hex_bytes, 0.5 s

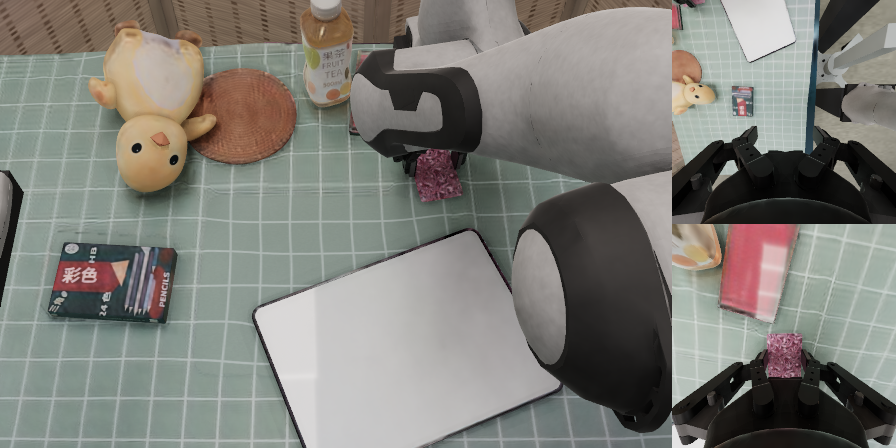R 125 850 583, 0 100 1, 98 0 19, 50. L -270 557 222, 1 100 0, 2 0 -100, 85. Camera 867, 0 87 50, 100 0 0

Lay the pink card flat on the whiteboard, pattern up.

8037F97A07EE7FB80F875800800800800800800004
